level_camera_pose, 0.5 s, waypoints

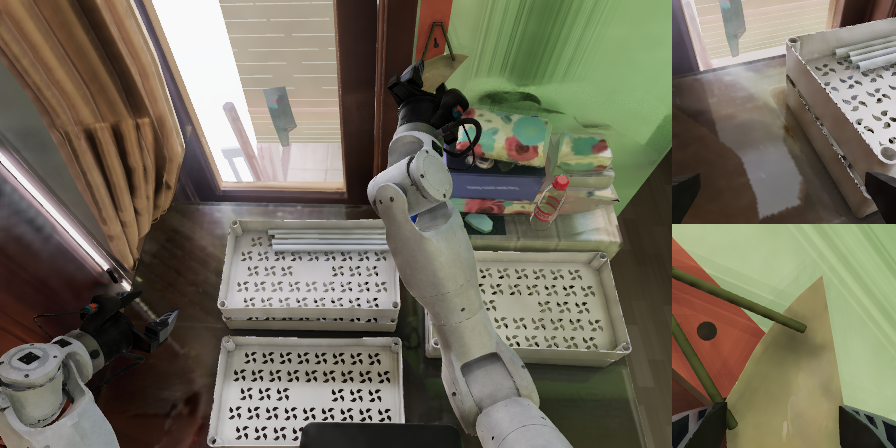R 125 609 657, 22 9 97, 70 68 -22, 51. L -370 851 362, 36 58 73, 90 -2 -43, 80. Camera 1018, -4 85 52, 100 5 0
R531652414522509597570568478051 L408713341536558573590498457080

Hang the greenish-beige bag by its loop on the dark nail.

R531657414522509597570568478012
